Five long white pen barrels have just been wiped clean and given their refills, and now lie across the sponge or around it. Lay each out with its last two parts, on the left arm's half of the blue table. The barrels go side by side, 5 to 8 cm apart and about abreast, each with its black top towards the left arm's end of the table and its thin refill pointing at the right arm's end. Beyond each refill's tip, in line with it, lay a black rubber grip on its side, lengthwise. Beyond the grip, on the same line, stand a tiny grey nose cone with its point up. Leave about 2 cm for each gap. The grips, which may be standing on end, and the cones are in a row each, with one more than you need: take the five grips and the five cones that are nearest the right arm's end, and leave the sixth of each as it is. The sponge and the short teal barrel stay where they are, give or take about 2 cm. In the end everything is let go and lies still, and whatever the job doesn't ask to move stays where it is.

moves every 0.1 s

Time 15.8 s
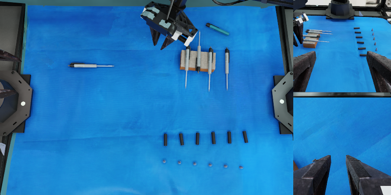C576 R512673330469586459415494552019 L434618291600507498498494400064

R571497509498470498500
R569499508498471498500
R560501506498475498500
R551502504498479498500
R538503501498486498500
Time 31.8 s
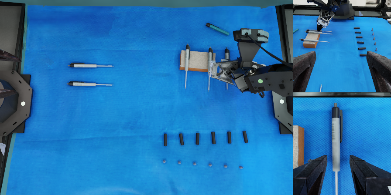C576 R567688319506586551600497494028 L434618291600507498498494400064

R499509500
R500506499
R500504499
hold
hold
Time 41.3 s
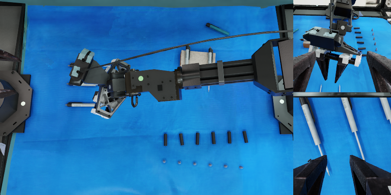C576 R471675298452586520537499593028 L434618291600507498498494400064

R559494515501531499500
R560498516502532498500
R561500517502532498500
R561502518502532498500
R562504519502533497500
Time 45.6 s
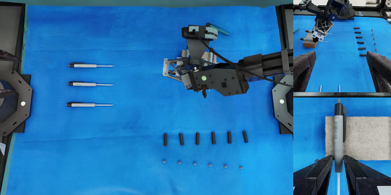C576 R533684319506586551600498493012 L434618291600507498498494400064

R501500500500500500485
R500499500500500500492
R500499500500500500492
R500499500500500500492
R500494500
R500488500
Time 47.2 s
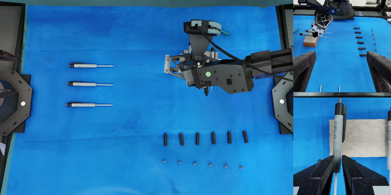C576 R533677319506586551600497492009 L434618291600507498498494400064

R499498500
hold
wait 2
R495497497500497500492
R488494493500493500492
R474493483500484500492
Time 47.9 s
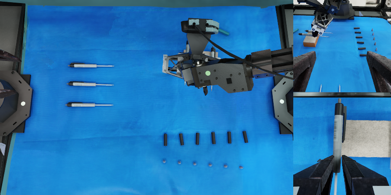C576 R531675319503586551600498498009 L434618291600507498498494400064

R462494474500476500492
R452498466500470500492
R448503464501467499492
R446506463501466499492
R445507463501466499492
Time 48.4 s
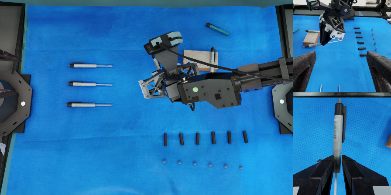C576 R510673307480586547590497544009 L434618291600507498498494400064

R445508462501467500492
R445508462500467500492
R446510462500467500492
R445510461499467500492
R445511461499467501492
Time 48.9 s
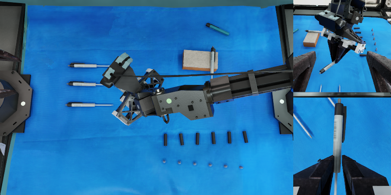C576 R485675293459586532556495583009 L434618291600507498498494400064

R445511461499468501492
R446513460499468501492
R446514460498468501492
R452516463498472501492
R457518468498476501492
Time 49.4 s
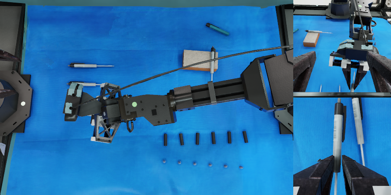C576 R462682279450586509509495599009 L434618291600507498498494400064

R470518478498484501492
R479517484497490501492
R490516490498495501492
R494512493
R496507497
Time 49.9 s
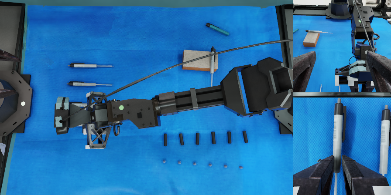C576 R456689275449586501495496600009 L434618291600507498498494400064

R497503497
R498500497
R498499496
R498499497499501501530
R498500497498501501530
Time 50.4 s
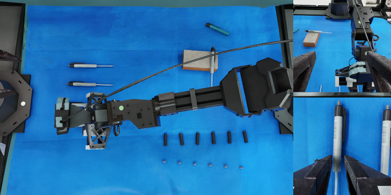C576 R456689275449586501495496600024 L434618291600507498498494400064

R499500497499500500522
R498499499
hold
hold
hold
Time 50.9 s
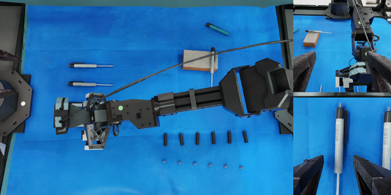C576 R455689274448586501496497600037 L434618291600507498498494400064

hold
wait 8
R501490500
R500479499
R511471505500506501500
R520463510499512502500
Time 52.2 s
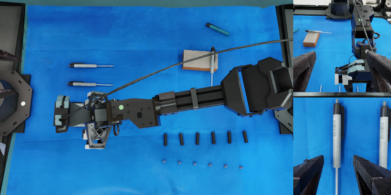C576 R458686276450587503501497600037 L434618291600507498498494400064

R537462516500519503491
R549468520500524502491
R557476521501526502494
R559482521501526501500
R560486522501526501500
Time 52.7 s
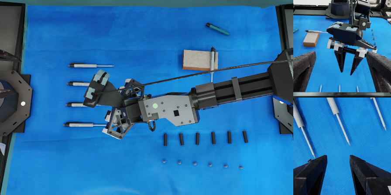C576 R480677285454586522542499591028 L434618291600507498498494400064

R560488523502526500500
R561491525502527499500
R562492524502527499500
R562494524502527499500
R562496525502527499500
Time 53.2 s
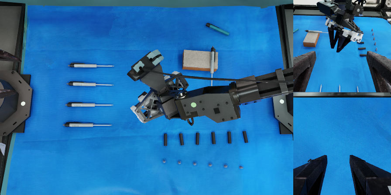C576 R505673296468586540578500563028 L434618291600507498498494400064

R563498525501527498500
R564499527502527498500
R564500529502528498500
R564502530502529497500
R562503531501528497500
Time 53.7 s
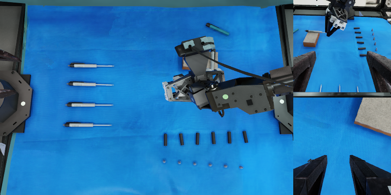C576 R530671305488586549597500524028 L434618291600507498498494400064

R560504529501527497500
R552506524501523497500
R545507520501519496500
R534508514501513496500
R525509510501509497500
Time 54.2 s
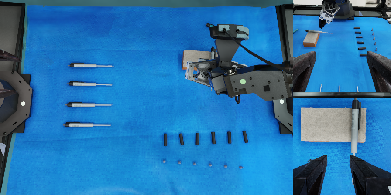C576 R547671313503586550600500494028 L434618291600507498498494400064

R517507506501504497500
R512507504501502497500
R510506503501501497500
R509506503501501497500
R509505503501501497500
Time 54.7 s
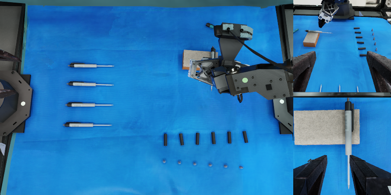C576 R549672313504586550600500492028 L434618291600507498498494400064

R508505503501501497500
R506504503501501497500
R504502501
R503502501
R501502501
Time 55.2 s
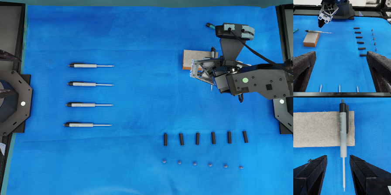C576 R550673314507586551600498491028 L434618291600507498498494400064

hold
R501502500
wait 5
R503508504
R506514508
R505519509
R505521508500499500500
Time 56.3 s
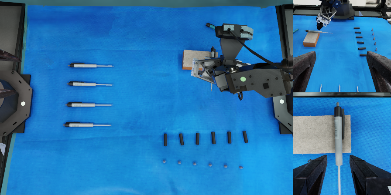C576 R552678316507586551600497491028 L434618291600507498498494400064

R502518504
R500514502
R500510500
R500507500
R500504499
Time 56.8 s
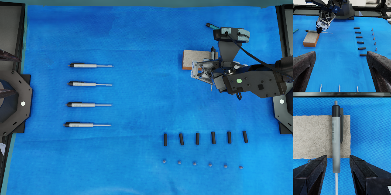C576 R553683317507586551600496492028 L434618291600507498498494400064

R500502499
hold
hold
hold
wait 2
R500500500500500501471
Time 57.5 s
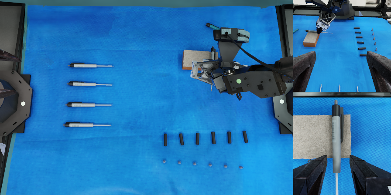C576 R553683317507586551600497492028 L434618291600507498498494400064

R500500500500500501471
R500499500500500500485
R500499500500500500491
R499499500500500500491
R499499500500500500491
R499494500
R499488500
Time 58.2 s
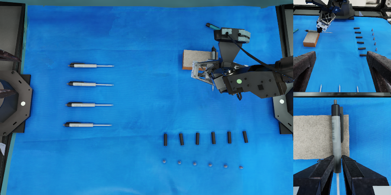C576 R554683317508586551600496491009 L434618291600507498498494400064

R498482499
R497479500
R496482500
R496487500
R496492500
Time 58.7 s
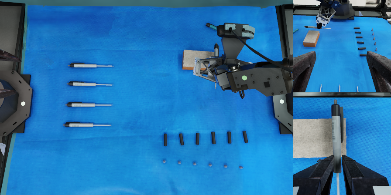C576 R554678317508586551600495491009 L434618291600507498498494400064

R495494500
R495495500
R496495500
R496496500
R496496500
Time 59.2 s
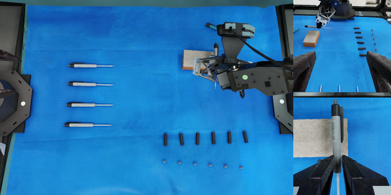C576 R553677317508586551600496491009 L434618291600507498498494400064

R498497500
hold
hold
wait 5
R494498496500497500491
R486495492500493500491
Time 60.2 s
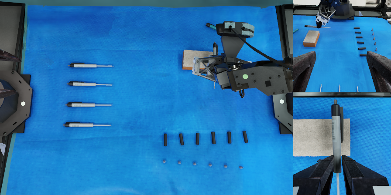C576 R552676317506586551600497493009 L434618291600507498498494400064

R470495481500486500491
R457496471500479500491
R448499463500474499491
R443501461501472500491
R440503460501472500491
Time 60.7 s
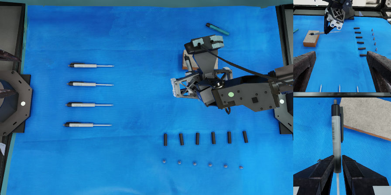C576 R532674305489586550596497527009 L434618291600507498498494400064

R439503460501471500491
R439504460501471500491
R439505459500472501491
R439505459500472501491
R440506459500472501491
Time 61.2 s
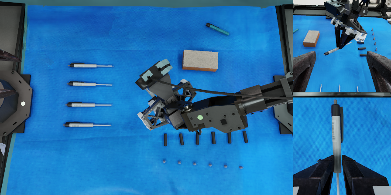C576 R505675289469586541575496566009 L434618291600507498498494400064

R439506458499472501491
R439507457499472501491
R439506457499472501491
R439507456499472502491
R440508456498473502491
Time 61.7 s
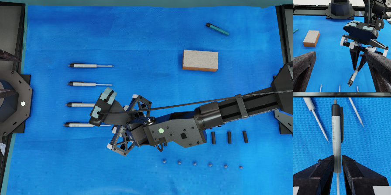C576 R479679274455586524539495592009 L434618291600507498498494400064

R440508456498473502491
R445510459498476502491
R451512463498479502491
R464512473498485502491
R475511480498490502491
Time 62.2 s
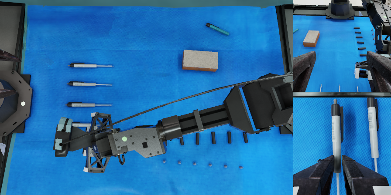C576 R458687261450586507507495600009 L434618291600507498498494400064

R487508487498495502491
R493506491498498502491
R496500494498499502491
R496495494498499503491
R496494495498499502491
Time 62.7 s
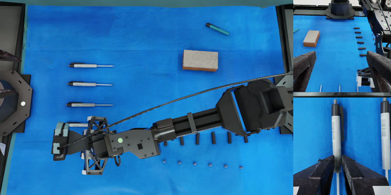C576 R456691259450586505504496600009 L434618291600507498498494400064

R497493496
R497494497499500502529
R497494497499500502529
R497494498499500502522
R498494497499500502505
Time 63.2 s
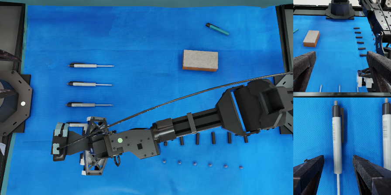C576 R456690259450586504503497600036 L434618291600507498498494400064

R498494497
R499495499
R499495499
R500495498
R500497499
R500498499
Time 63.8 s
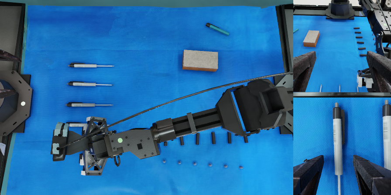C576 R455690259449586504503497600037 L434618291600507498498494400064

R500496498
R500497498
R501497500
R500497499
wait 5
R501489501
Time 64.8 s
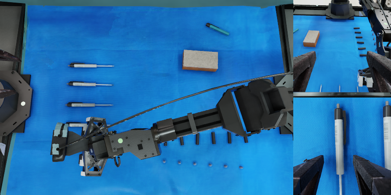C576 R455689258449586504503497600037 L434618291600507498498494400064

R500478501
R515470502500508498500
R528465502500516497500
R546473503499525494488
R557483502499530492488
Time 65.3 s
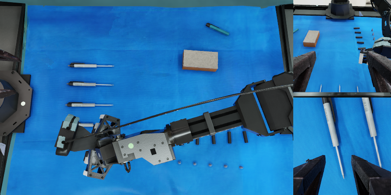C576 R467677259455588514528499596029 L434618291600507498498494400064

R564492505498532491493
R566498507497533490500
R566501510497533491500
R566503511496533491500
R566506510495533491500
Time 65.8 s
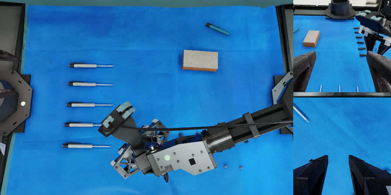C576 R495673260476594525573501568026 L434618291600507498498494400064

R566508508494534492500
R565512508494533492500
R564514507493531493500
R556517507494526494500
R547519506495522495500
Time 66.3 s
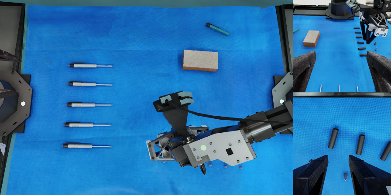C576 R519674262492597521596501528026 L434618291600507498498494400064

R533522504497515495500
R523522503499509495500
R514518503501504496500
R509514503501502496500
R506511502501500496500
